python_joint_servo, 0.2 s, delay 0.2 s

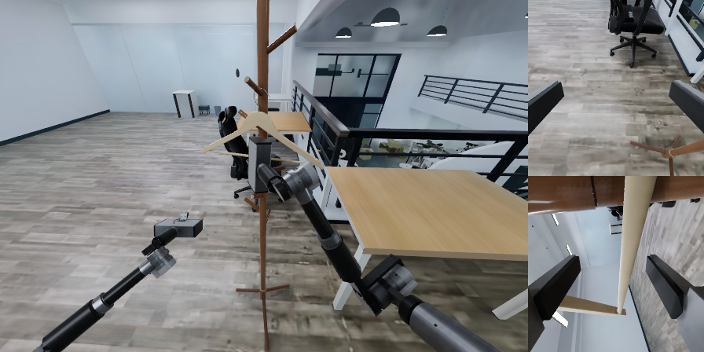R joints 151 -104 -122 -87 -5 68 121, 722 58 1237, 93 33 -15, -17 5 -98, 50. L joints -99 -71 130 -111 24 62 -50, 717 332 907, 87 0 -50, -1 -100 -1, 81. Torso joints 568. Base. Head 0 32. Camera 136 -1 1519, 84 1 -54, 1 -100 0
right.servo_j([2.631, -1.810, -2.136, -1.522, -0.094, 1.181, 2.106])
right.gripper.move(0.050)
left.servo_j([-1.720, -1.247, 2.274, -1.938, 0.412, 1.084, -0.878])
left.gripper.move(0.081)
torso.move(0.568)
base.move(0.000, 0.000, 0.000)
head.move(0.000, 0.559)

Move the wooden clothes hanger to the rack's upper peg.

right.servo_j([2.585, -1.793, -2.139, -1.672, -0.097, 1.276, 2.087])
right.gripper.move(0.082)
left.gripper.move(0.082)
head.move(0.000, 0.560)
